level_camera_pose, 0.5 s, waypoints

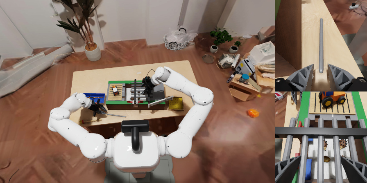R 11 1069 651, -59 81 0, 1 0 100, 64. L -296 1225 542, 69 72 -10, -15 1 -99, 20. Camera 1273, -2 86 52, 100 2 0
R503767413441581500501500600064 L426806385569572490485501401020

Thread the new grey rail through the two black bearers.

R503767413441581500501500600047 L429811385568572490485500401020
